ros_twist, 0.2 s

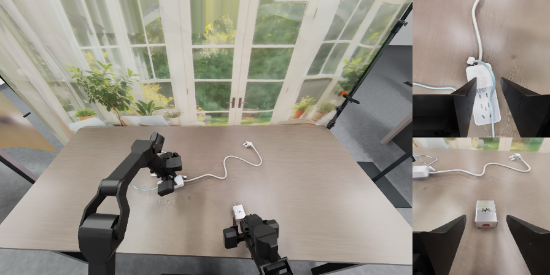R 322 -140 47, 84 18 -52, 21 -98 0, 64. L 470 142 60, 8 -39 -92, -98 -21 0, 37. Camera 92 -4 693, 72 2 -70, 4 -100 1

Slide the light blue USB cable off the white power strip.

right_twist: {linear: {x: 0.000, y: 0.000, z: 0.000}, angular: {x: 0.00, y: 0.00, z: 0.00}}
right_gripper: {position: 0.064}
left_twist: {linear: {x: -0.004, y: -0.001, z: -0.005}, angular: {x: 0.00, y: 0.00, z: -0.01}}
left_gripper: {position: 0.000}
